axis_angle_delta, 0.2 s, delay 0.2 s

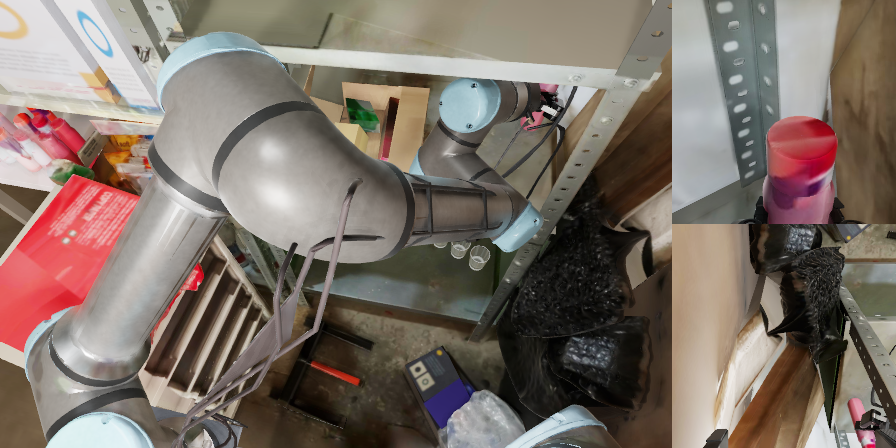R 375 -373 421, 47 0 -88, 1 100 0, 88. L 744 -193 98, 68 -49 -55, -59 -81 -1, 35. Camera 66 -5 744, 46 19 -87, 21 -97 -10

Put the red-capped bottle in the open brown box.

left position: -3.5 5.2 2.8; rotation: 0.52 -0.66 -0.54 30.0; gripper: 0.0
